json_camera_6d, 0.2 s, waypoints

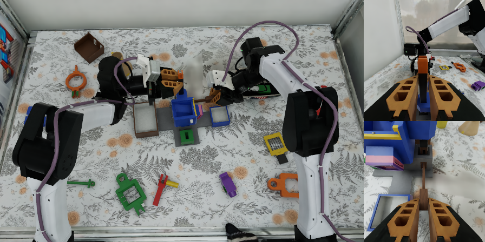R 103 -73 925, -71 39 59, -16 -90 41, 12. L -9 -111 802, 99 -11 5, 12 90 -42, 14. Camera 845, -1 -42 -91
{"right": {"position": [0.103, -0.073, 0.925], "rotation": [-0.692, -0.197, -0.695, -0.156, -0.899, 0.410], "gripper": 0.012}, "left": {"position": [-0.009, -0.111, 0.802], "rotation": [-0.006, -0.427, -0.904, 0.121, 0.897, -0.424], "gripper": 0.014}}

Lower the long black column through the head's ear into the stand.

{"right": {"position": [0.103, -0.070, 0.924], "rotation": [-0.703, -0.197, -0.684, -0.161, -0.892, 0.423], "gripper": 0.000}, "left": {"position": [-0.009, -0.107, 0.812], "rotation": [0.005, -0.440, -0.898, 0.124, 0.891, -0.436], "gripper": 0.012}}
